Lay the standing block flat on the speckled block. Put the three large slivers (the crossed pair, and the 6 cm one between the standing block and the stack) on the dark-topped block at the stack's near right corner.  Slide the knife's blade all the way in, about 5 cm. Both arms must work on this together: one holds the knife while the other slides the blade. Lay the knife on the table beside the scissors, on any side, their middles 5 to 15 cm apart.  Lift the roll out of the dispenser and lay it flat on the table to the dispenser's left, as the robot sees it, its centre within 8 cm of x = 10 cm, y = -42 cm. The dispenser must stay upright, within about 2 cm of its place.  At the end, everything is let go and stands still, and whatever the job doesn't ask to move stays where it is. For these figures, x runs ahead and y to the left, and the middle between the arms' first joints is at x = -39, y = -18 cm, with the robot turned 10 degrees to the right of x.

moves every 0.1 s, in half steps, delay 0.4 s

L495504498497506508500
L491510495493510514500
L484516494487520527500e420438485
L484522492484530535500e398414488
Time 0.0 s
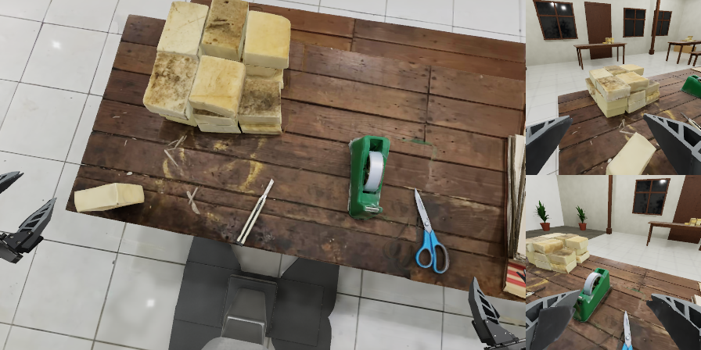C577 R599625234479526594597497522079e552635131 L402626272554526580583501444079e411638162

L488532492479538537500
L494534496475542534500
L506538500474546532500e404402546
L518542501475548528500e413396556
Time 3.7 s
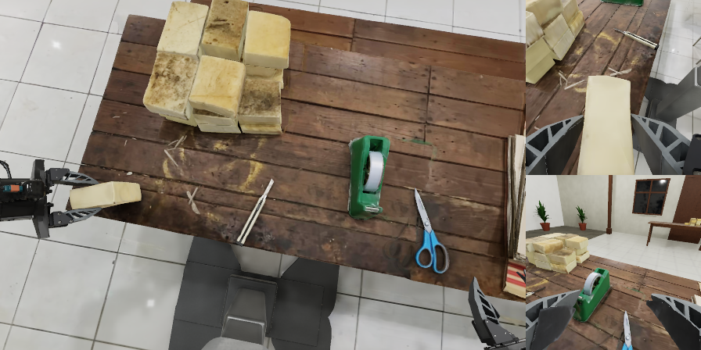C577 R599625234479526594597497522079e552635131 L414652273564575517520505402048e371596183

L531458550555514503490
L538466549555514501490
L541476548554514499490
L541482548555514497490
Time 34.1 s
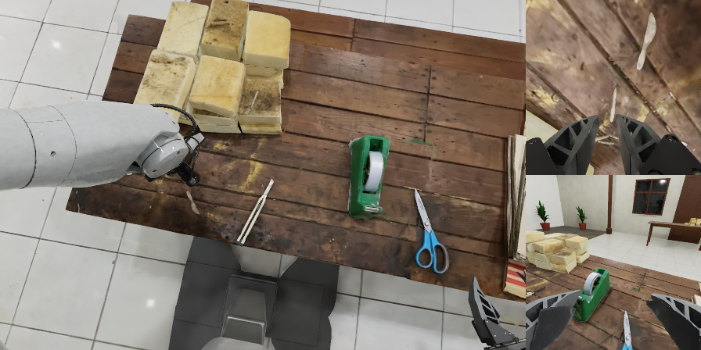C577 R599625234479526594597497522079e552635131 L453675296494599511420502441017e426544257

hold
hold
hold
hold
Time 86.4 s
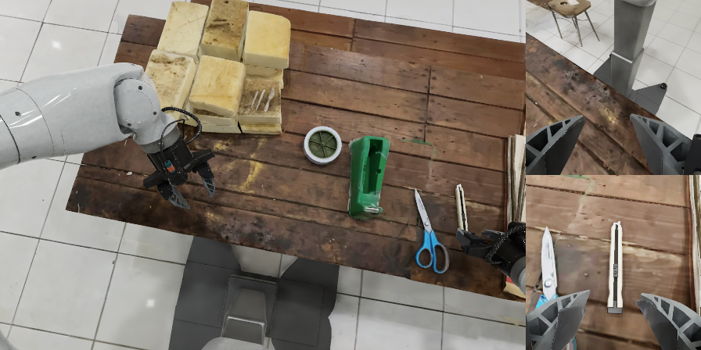C577 R629677253502587549600500495058e606587155 L467662270529577443410500455049e409563259

R502492504e501488502
hold
hold
hold
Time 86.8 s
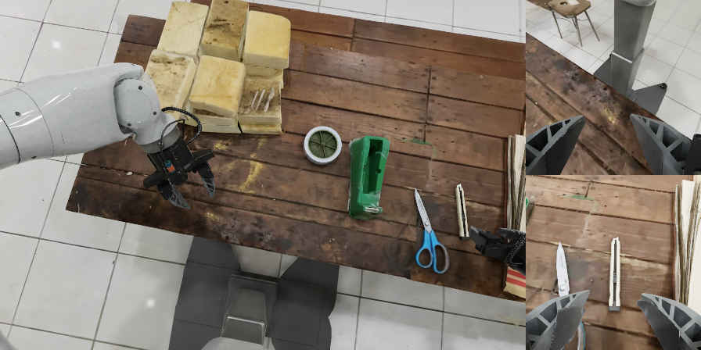C577 R629667254502587550600500495059e605588151 L467662270529577443410500455049e409563259

hold
hold
hold
hold
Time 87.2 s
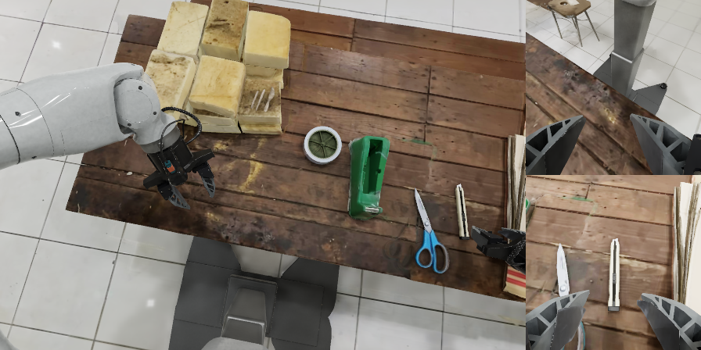C577 R629667254502587550600500495059e605587151 L467662270529577443410500455049e409563259

hold
hold
hold
hold
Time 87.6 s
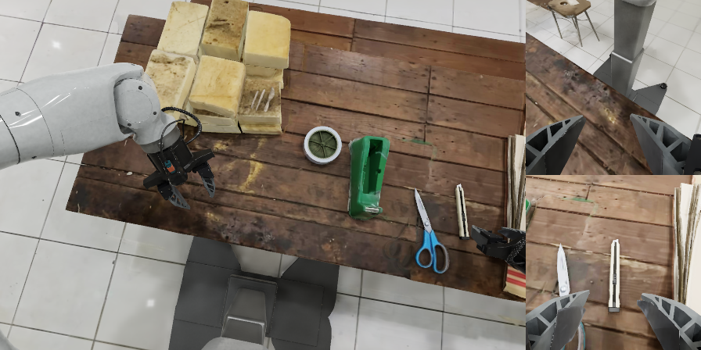C577 R629667254502587550600500495059e605587151 L467662270529577443410500455049e409563259

hold
hold
hold
hold
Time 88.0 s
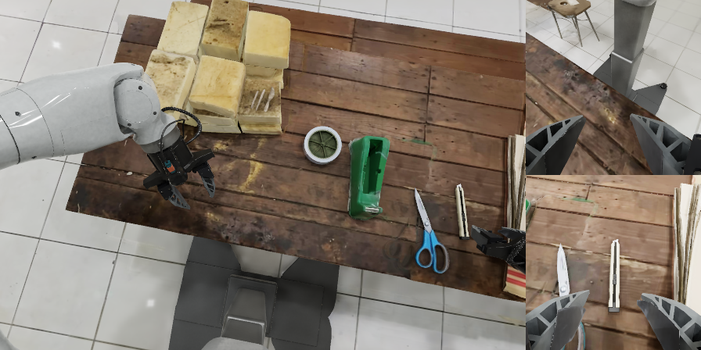C577 R629667254502587550600500495059e605587151 L467662270529577443410500455049e409563259

hold
hold
hold
hold
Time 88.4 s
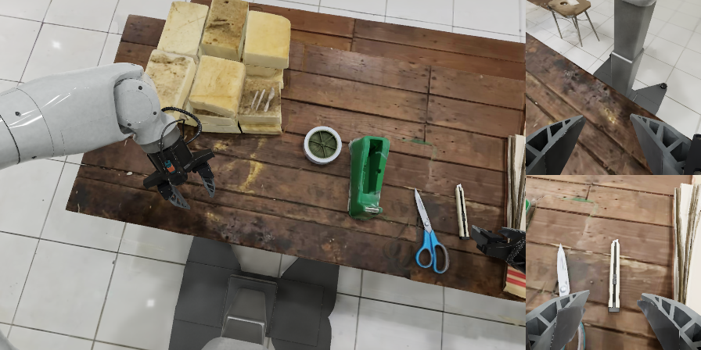C577 R629667254502587550600500495059e605587151 L467662270529577443410500455049e409563259

done
